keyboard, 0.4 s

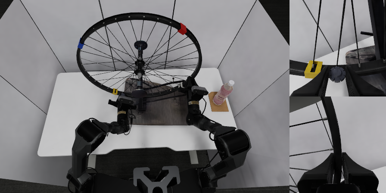R 242 748 536, 2 -13 99, 95 30 2, 13. L -131 895 521, -7 21 97, 91 41 -2, 28. Camera 1035, 0 87 50, 100 0 0

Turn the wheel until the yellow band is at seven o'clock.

R> x5 L> a4 r4 s22 k2 e4 j1 x28
